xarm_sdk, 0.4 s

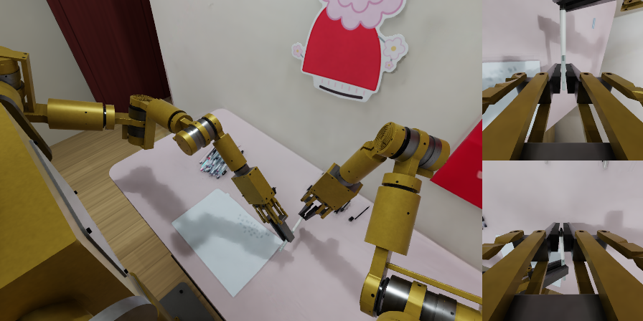R 494 -177 82, -3 26 -97, 11 -96 -26, 6. L 398 -182 78, 8 -71 -70, 8 -69 72, 8. Camera 71 -339 764, 46 49 -74, 73 -69 0
right.set_servo_cartesian([494.0, -177.1, 81.9, -165.1, 0.0, 6.6])
right.set_gripper_position(60)
left.set_servo_cartesian([398.2, -182.2, 77.6, 134.1, 0.1, 6.5])
left.set_gripper_position(76)

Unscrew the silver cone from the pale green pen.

right.set_servo_cartesian([494.4, -185.6, 76.8, -147.8, 0.2, 5.9])
right.set_gripper_position(0)
left.set_servo_cartesian([399.1, -175.5, 67.8, 119.4, 0.5, 6.4])
left.set_gripper_position(0)
